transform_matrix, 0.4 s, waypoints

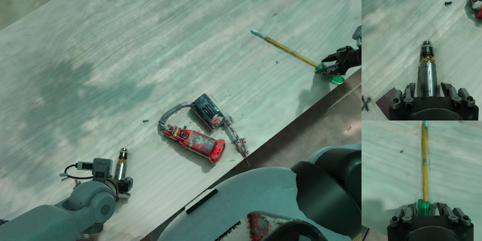R 192 -609 12, 34 12 -93, 37 -93 1, 45. L 289 143 17, 17 -16 -97, -67 -74 0, 54. Camera 143 17 1011, 18 -13 -98, -60 -80 0
right matrix: 0.863 0.373 0.340 0.192 0.352 -0.928 0.123 -0.609 0.361 0.013 -0.932 0.012; gripper: 0.045
left matrix: 0.721 -0.672 0.170 0.289 -0.653 -0.741 -0.156 0.143 0.230 0.001 -0.973 0.017; gripper: 0.054

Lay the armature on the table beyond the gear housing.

right matrix: 0.866 0.374 0.332 0.190 0.353 -0.927 0.124 -0.609 0.354 0.009 -0.935 0.016
left matrix: 0.720 -0.672 0.171 0.289 -0.654 -0.740 -0.157 0.143 0.232 0.001 -0.973 0.015
